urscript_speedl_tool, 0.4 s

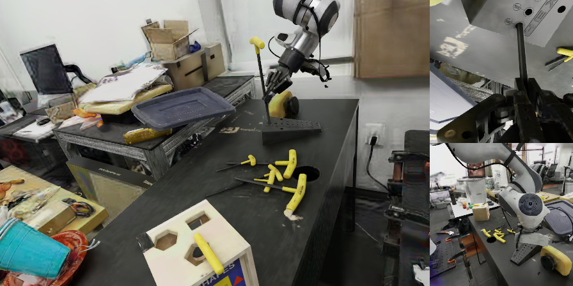R 107 325 860, -69 70 -18, 24 -1 -97, 10. Camera 463, -11 47 88, 98 22 0

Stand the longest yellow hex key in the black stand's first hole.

speedl(in_tool([0.002, -0.002, 0.001, 0.00, 0.00, 0.00]), a=5)
rq_move(254)
